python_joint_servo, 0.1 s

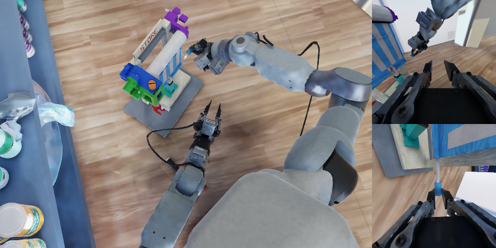R joints -52 36 0 74 -35 5 -23, 557 -449 168, 68 9 -73, 72 11 68, 17. L joints 43 -80 51 -77 -19 -7 -9, 328 -323 241, 43 -89 -18, -90 -42 -5, 30. Camera 116 44 1433, 19 -20 -96, -72 -69 0
right.servo_j([-0.907, 0.624, 0.000, 1.287, -0.607, 0.083, -0.404])
right.gripper.move(0.017)
left.servo_j([0.759, -1.400, 0.885, -1.340, -0.335, -0.128, -0.163])
left.gripper.move(0.030)

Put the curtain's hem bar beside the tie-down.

right.servo_j([-0.914, 0.626, -0.001, 1.303, -0.608, 0.072, -0.404])
right.gripper.move(0.000)
